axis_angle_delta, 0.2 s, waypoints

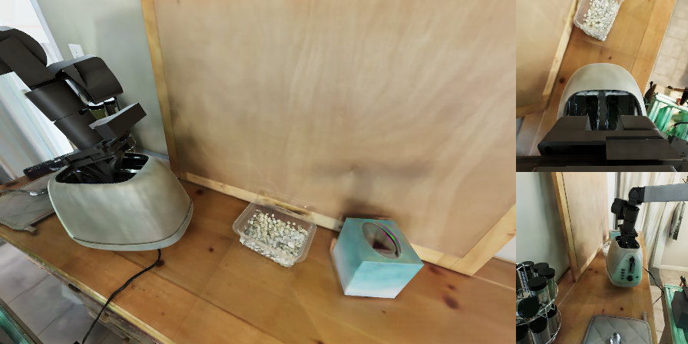R 336 -94 183, 19 -30 -93, -92 -38 -7, 10. Camera 157 -526 466, 75 34 -57, 44 -89 5

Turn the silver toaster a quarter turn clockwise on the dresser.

position: -0.9 0.0 -1.6; rotation: 0.03 0.29 -0.96 15.8; gripper: 0.0
